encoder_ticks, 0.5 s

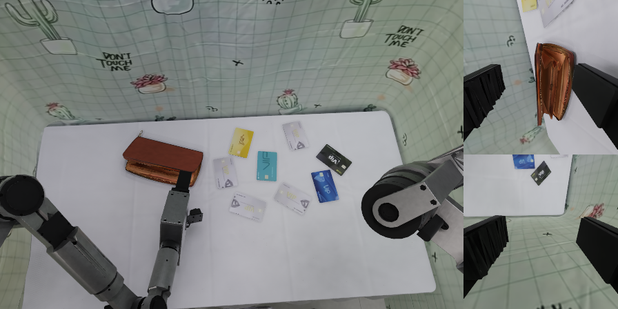R joints 9 105 -45 109 -76 -137 35, 407 -412 370, 28 1 -96, 96 2 28, 72. L joints -8 82 40 -113 -18 98 -53, 422 118 85, 87 -10 -48, -46 18 -87, 72. Camera 190 14 832, 39 -2 -92, -5 -100 0
2155,3237,1542,3289,1188,486,2442,72,1958,2977,2505,761,1847,3168,1450,72

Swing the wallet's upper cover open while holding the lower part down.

2155,3237,1542,3289,1188,486,2442,72,1956,2954,2523,787,1866,3115,1447,62
